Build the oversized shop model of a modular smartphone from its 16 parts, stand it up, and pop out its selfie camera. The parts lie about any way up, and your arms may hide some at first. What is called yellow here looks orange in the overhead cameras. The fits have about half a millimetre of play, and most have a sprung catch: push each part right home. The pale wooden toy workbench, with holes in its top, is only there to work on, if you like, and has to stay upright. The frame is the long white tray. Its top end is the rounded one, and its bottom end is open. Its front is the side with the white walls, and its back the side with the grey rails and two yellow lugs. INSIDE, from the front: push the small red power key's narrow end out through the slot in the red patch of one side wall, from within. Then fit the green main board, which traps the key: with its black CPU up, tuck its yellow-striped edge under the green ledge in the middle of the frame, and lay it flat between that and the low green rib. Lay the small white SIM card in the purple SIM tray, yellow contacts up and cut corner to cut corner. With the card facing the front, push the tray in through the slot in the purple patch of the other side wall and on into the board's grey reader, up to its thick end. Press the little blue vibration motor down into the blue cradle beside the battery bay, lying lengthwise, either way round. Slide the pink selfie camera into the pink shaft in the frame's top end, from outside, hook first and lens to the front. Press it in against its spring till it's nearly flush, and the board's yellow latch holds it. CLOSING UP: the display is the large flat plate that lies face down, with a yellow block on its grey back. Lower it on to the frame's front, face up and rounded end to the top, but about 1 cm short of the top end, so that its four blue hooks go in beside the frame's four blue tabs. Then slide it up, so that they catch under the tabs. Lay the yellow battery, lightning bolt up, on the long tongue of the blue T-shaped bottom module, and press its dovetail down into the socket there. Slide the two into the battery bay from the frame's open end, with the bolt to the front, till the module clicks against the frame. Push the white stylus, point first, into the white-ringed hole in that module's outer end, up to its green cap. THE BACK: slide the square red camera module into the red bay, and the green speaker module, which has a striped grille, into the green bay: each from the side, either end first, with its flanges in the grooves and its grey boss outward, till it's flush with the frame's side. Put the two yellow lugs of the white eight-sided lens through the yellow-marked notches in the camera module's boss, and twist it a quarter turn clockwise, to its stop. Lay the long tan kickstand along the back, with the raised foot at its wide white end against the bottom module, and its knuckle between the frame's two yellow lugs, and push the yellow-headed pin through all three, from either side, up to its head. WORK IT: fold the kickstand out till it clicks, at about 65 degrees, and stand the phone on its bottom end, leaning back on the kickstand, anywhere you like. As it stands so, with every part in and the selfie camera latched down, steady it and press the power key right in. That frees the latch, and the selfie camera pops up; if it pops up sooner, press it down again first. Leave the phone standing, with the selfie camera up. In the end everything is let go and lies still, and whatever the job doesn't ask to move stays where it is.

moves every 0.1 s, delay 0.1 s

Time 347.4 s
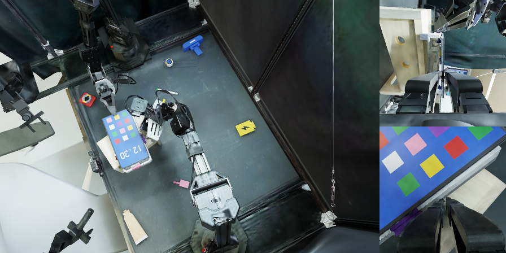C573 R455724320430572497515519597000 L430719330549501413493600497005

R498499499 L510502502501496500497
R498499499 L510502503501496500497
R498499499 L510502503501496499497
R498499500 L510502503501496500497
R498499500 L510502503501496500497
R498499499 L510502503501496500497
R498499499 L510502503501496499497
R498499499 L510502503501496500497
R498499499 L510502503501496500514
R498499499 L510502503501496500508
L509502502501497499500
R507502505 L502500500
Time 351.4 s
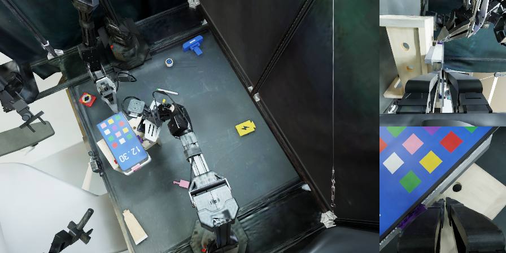C573 R452723319430571496514519597000 L432721333552502415493600498004

R502502501 L498498499
R502502501 L498498499
R502502502 L498498499
R502501502 L498498499
R503501502 L498498500
R502502501
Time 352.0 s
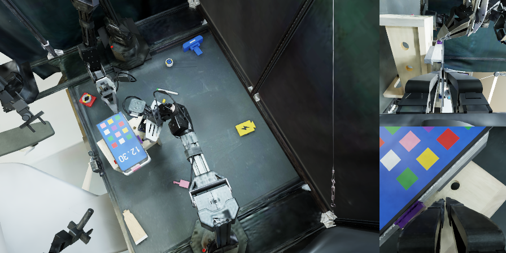C573 R453723319430571496514519597000 L431720333552502415493600498004

R502502502
R502501502
R502502501
R503502502
R502502501
R502501502
R502501501
R502502501
R502502501 L501499500499499501497
R502502501 L501499500
R502501501 L500499499499499502497
R502501501 L501499499499499503497
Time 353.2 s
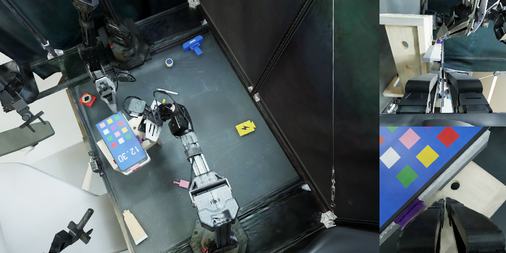C573 R453723319430571496514519597000 L431720333552501415493600498004

R502501501 L501498498498499504497
R502502501 L501498498498500503497
R502501501 L500498497
R502501502 L502498499
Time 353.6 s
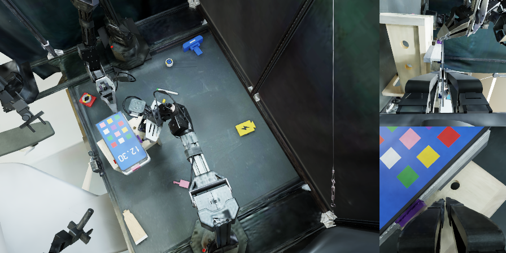C573 R453724319430571496514519597000 L431720333552502415491600497004

R502501502 L504499500
R502501502 L505500500
R501501501 L506500501
R501501501 L507501503
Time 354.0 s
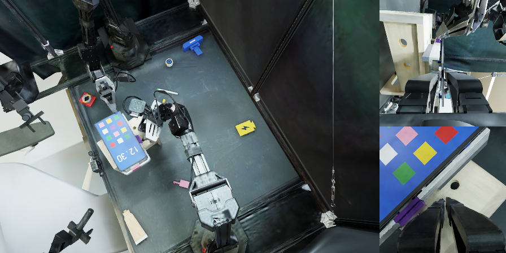C573 R453724319430571496514519597000 L430719333551501414491599496004

L509501503
R501501501 L509502503
R501501502 L507502502
R501501501 L506501501
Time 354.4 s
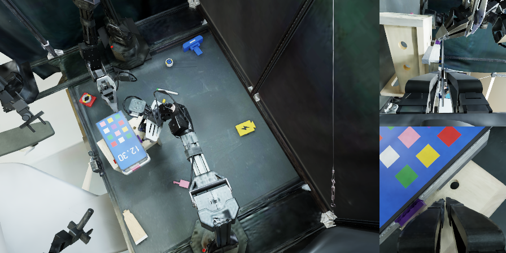C573 R453724319430571496514519597000 L432719333551501414490599496004

L505501501
L505502501
L506502501
L505501501
L506501501
L505502501
L506502501
L505502501
L505502501
L505502501
L505502500
L505502500
L505502501
L504502501
L505502500
L505502501
L505503501
L505502500
L504502500
L505502500
L506502500
L506504500501498501497
L506504500
L506505500
L506506500
L506506500
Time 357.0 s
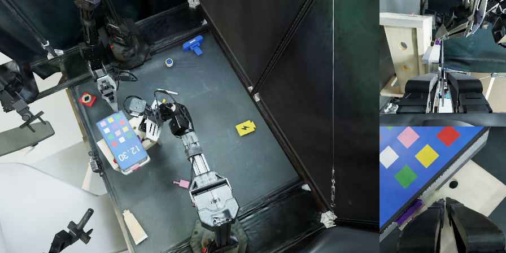C573 R453724319430571496515519597000 L432719334551501414490599496004

L506505500
L507504501
L507504501
L506504501501498499497
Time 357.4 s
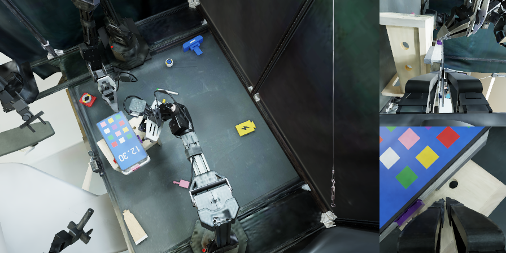C573 R453724319430571496515519597000 L432720333551502414490599496004

L506504501502498498497
L507505501503498497497
L507505501503498497497
L507505501503498497497
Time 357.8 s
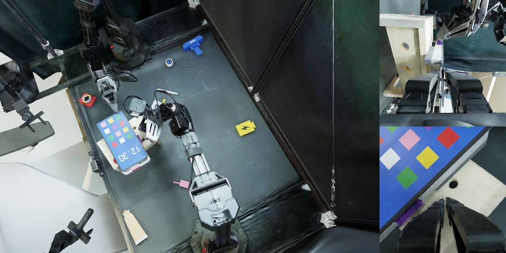C573 R453724319430571496515519597000 L432720333551501414492600497004

L506504501502498497497
L507504501502498498497
L507504501502498498497
L507504501
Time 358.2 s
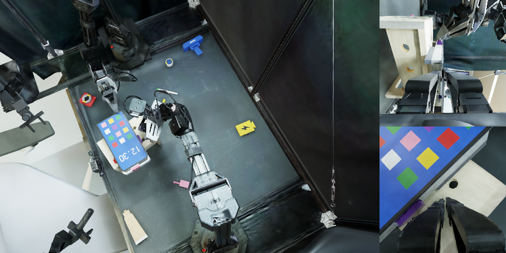C573 R453724319430571496515519597000 L432721333551501414495600498004

L506504501
L507503501
L507503501
L507503501
L507503501
L507504502
L506504501
L507503501
L506504501
L507503501
L507503502
L507504502
L507504501
L507504502
L507503501
L507503501
L507504502
L507503501
L504501501502498500514
L500498501502498500510
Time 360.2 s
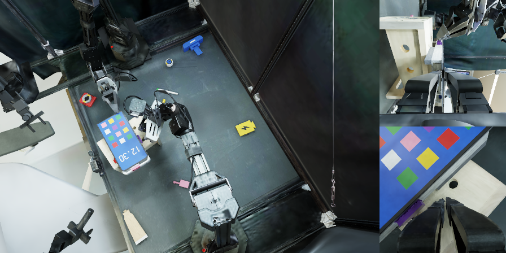C573 R453724319430571496515519597000 L432721333551501414496600499006

L500499501501498501506
hold
hold
hold
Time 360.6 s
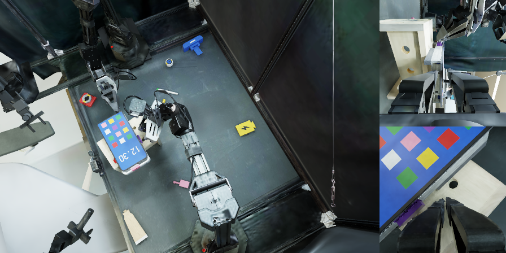C573 R453724319430571496515519597000 L432720334553502415496600500014

L499500500
L498500503
L496500505
L495500506
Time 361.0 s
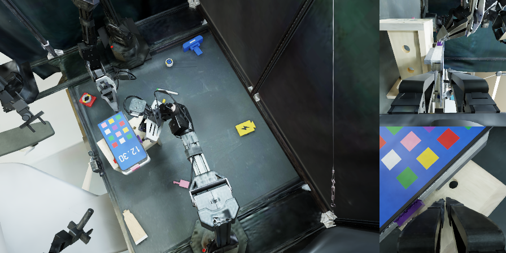C573 R453724319430571496515519597000 L431720335553502415495600500014

L496501506
L497501506
L497502504501500499486
L495503501501500499486
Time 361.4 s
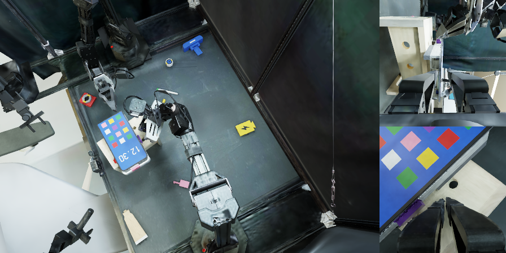C573 R453724319430571496515519597000 L429720336553502415495600499009

L493503498502499499500
L490504496502498498500
L489502494
L491502495
